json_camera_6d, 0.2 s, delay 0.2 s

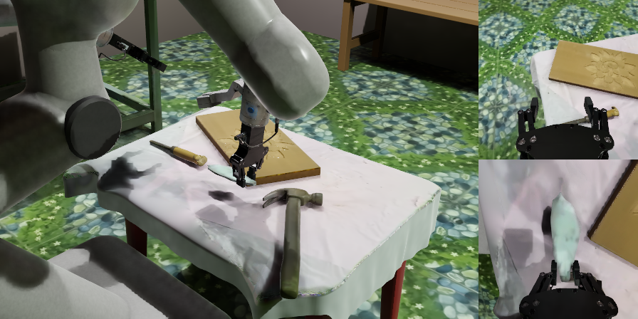R 14 35 1194, -10 82 56, 67 -36 65, 23. L -202 -228 1363, 64 30 71, 59 40 -70, 69. Camera 657, 1 -88 -48
{"right": {"position": [0.014, 0.035, 1.194], "rotation": [-0.734, -0.441, 0.517, 0.671, -0.356, 0.650], "gripper": 0.023}, "left": {"position": [-0.202, -0.228, 1.363], "rotation": [0.494, -0.866, -0.079, 0.592, 0.401, -0.699], "gripper": 0.069}}

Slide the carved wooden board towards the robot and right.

{"right": {"position": [0.015, 0.034, 1.193], "rotation": [-0.733, -0.443, 0.516, 0.672, -0.354, 0.650], "gripper": 0.016}, "left": {"position": [-0.183, -0.220, 1.384], "rotation": [0.495, -0.867, -0.050, 0.578, 0.372, -0.726], "gripper": 0.069}}
